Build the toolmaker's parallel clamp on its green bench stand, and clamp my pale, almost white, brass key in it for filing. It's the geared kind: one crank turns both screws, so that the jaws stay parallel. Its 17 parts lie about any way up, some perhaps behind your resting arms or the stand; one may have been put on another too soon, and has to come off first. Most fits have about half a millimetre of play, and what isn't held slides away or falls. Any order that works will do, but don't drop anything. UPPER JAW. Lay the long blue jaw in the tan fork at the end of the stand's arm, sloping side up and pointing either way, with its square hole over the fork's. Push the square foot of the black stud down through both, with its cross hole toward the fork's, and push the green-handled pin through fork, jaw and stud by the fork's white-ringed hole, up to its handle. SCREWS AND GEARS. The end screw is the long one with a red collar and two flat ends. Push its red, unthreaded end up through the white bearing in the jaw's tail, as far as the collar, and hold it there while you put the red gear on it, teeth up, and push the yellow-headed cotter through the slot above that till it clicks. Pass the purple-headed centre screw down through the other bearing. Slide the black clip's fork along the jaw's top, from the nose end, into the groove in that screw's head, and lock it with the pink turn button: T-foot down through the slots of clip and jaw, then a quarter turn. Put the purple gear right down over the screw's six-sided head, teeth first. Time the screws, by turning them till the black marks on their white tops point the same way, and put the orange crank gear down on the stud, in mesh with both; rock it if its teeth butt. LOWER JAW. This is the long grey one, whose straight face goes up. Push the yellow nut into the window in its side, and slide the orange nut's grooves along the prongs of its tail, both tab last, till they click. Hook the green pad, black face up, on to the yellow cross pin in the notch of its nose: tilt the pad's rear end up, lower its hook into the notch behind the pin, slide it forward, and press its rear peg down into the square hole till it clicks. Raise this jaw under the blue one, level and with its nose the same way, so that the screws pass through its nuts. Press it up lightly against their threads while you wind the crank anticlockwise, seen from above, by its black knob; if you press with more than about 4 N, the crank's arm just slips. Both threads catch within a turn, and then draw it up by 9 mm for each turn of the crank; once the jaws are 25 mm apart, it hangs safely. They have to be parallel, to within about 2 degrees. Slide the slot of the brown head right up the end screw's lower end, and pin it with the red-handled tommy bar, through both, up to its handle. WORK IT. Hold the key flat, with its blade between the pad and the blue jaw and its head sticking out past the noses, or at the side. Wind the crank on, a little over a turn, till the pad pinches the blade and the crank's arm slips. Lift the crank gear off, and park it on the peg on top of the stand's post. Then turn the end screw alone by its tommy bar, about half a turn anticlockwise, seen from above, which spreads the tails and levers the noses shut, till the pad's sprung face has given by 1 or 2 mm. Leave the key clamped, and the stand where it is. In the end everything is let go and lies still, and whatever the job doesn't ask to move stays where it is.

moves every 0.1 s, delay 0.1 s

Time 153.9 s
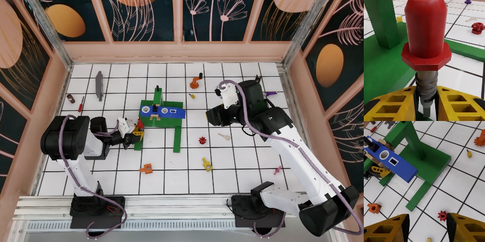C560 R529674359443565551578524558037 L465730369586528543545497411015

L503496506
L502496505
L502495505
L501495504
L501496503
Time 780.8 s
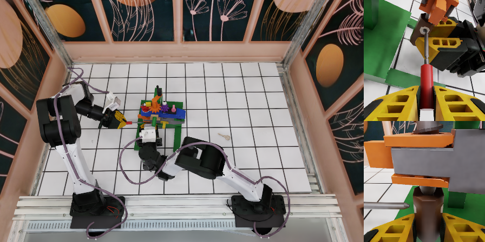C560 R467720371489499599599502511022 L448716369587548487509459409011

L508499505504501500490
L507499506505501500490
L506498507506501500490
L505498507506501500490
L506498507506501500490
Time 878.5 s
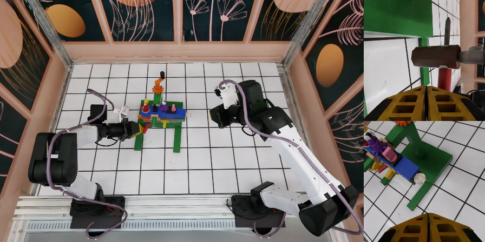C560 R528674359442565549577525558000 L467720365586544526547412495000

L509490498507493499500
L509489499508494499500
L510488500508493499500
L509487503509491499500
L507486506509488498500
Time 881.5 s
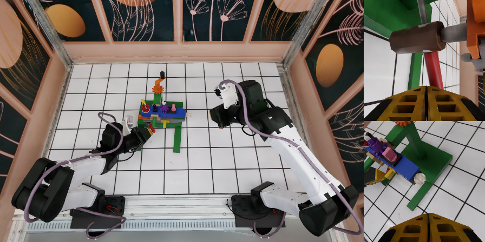C560 R528674359442565550577525558000 L475719362569543558548412508000

L501497501
L501497501
L501498501
hold
hold
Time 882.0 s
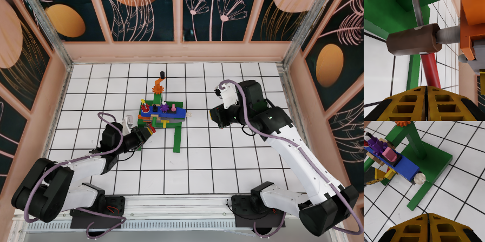C560 R528674359442565550577525558000 L475718362569541559547412507000

hold
L500502499
L500503499
L500503499
L500503499
L500503499
R500500500500500500540 L493499496
R500500500500500500540 L485497493500499500500
R500500500500500500540 L486498493
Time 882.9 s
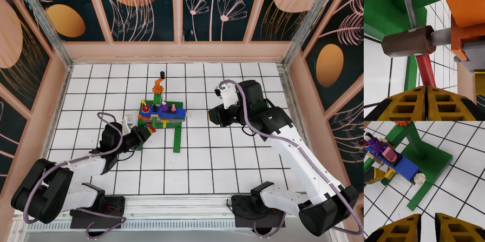C560 R528674359442565550577525558027 L475715362570539560546411504000

R500500500500500500521 L484506488497500502500
R500500500500500500512 L484518483492501504500
L483520481491501504500
L486522483491501504500
L488525483490501504500
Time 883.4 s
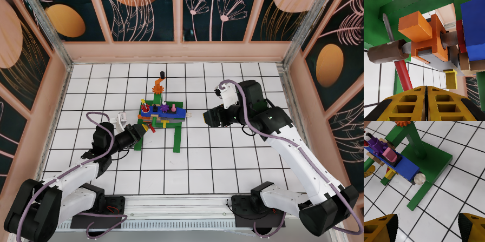C560 R528674359442565550577525558059 L472707361570532563543410498000

L489527483490501504500
L488525483491501504500
L487523484491501504500
L487522485491501504500
L489523485491501504500
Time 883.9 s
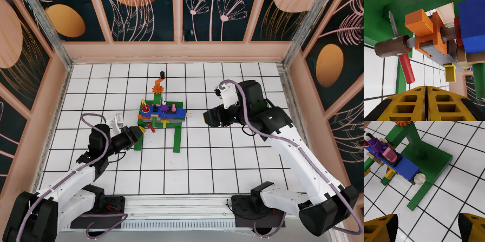C560 R528674359442565550577525558059 L469707359570533563543410499000

L493524487491501504500
L494525488491501504500
L495525490491501503500
L495524491492501503500
L495522491492501503500
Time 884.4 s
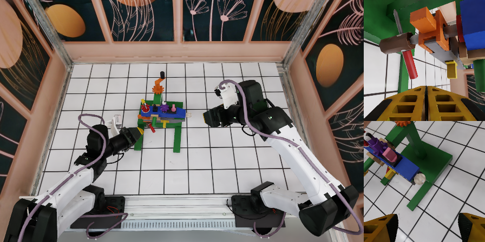C560 R528674359442565550577525558059 L468707357570535562544410500000

L495523491492501503500
L495520492493500503500
L497514494495500502500
L499508497
L499502500
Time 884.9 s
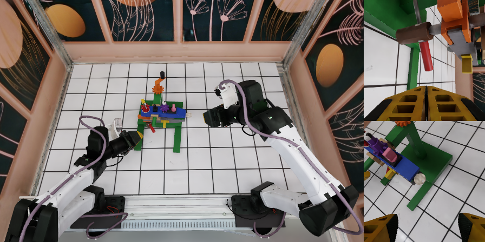C560 R528674359442565550577525558059 L467712355570540560546412506000

hold
hold
hold
hold
L491488506502506505540
L481477511504511510540
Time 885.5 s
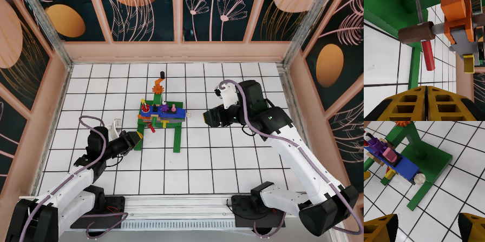C560 R528674359442565550578525558059 L466713355569541559547412506008

L472464516508515514540
L471457513512519515521
L471463504513520516512
L471469498513520516500
L474470494514520516500
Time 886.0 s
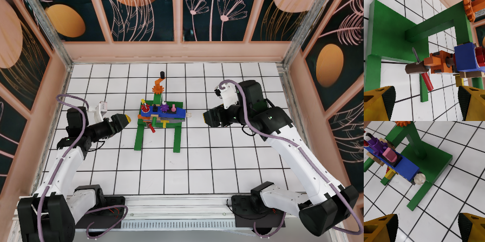C560 R528674359442565550578525558059 L451699364567546558562422490059

L475467494516519515500
L479466492517519514500
L481467492517518513500
L485468491517517513500
L487468491517517513500
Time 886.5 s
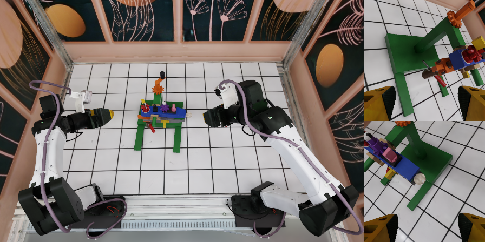C560 R528674359442565550578525558059 L437687366567548557573441464059

L491469490517516513500
L494469491517516512500
L497471490516516512500
L498472491516516512500
L502480492510512507500
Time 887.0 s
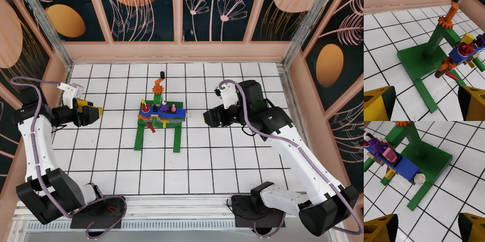C560 R528674359442565550578525558059 L431677366566548558574468441059

L505487492505508503500
L507493493501505499500
L506493495500503497500
L505492496499502497500
L505492497499501496500
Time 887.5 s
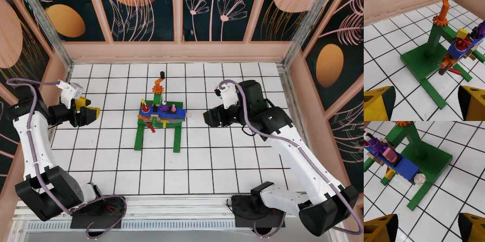C560 R528674359442565550578525558059 L430674365567548556571478433059

L504493498499501497500
L503495498
L502497499
hold
hold
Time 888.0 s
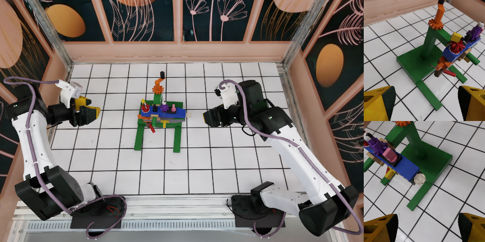C560 R528674359442565550578525558059 L431672364569547555570475433059

hold
hold
hold
hold
hold
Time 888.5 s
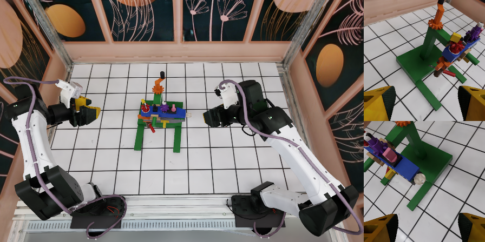C560 R528674359442565550578525558059 L431672364569547555570475433059

hold
hold
hold
hold
hold
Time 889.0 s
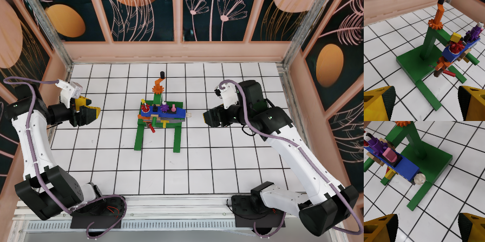C560 R528674359442565550578525558059 L431672364569547555570475433059

hold
hold
hold
hold
hold
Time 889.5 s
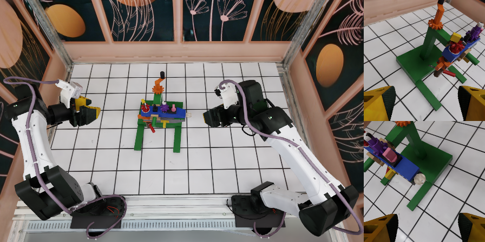C560 R528674359442565550578525558059 L431672364569547555570475433059

done
